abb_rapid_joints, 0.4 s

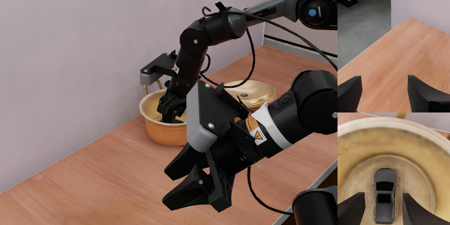R joints 16 120 -87 -1 44 5, 451 -23 40, 28 6 -96, 23 -97 0, 43. L joints 37 31 -28 1 41 -2, 155 292 201, 59 52 -62, 66 -75 0, 55. Camera -174 643 615, 59 -61 -53, -73 -68 -2
T_ROB_R: MoveAbsJ [15.7,120.4,-86.8,-1.5,43.8,5.4], vmax, fine, tool0;
T_ROB_R: g_MoveTo 42.9;
T_ROB_L: MoveAbsJ [36.9,31.1,-28.2,1.3,41.0,-2.1], vmax, fine, tool0;
T_ROB_L: g_MoveTo 54.6;

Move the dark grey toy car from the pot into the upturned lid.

T_ROB_R: MoveAbsJ [15.6,123.8,-89.3,-1.4,44.3,5.3], vmax, fine, tool0;
T_ROB_R: g_MoveTo 43.8;
T_ROB_L: g_MoveTo 54.8;
